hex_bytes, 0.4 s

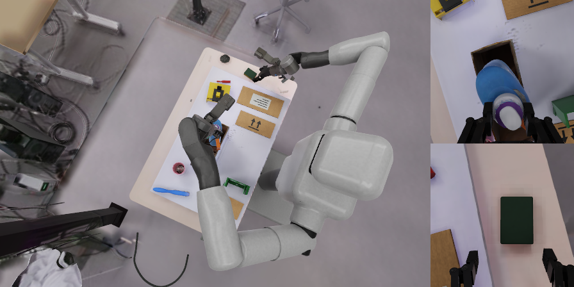R 239 1189 621, -42 86 28, 59 2 81, 70. L 2 879 229, 22 94 27, 77 1 -63, 33. Camera 1240, 0 98 19, 100 0 0

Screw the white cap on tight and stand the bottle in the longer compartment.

81082F8187C97E182707D7B97B486C8047FD7D7FFF
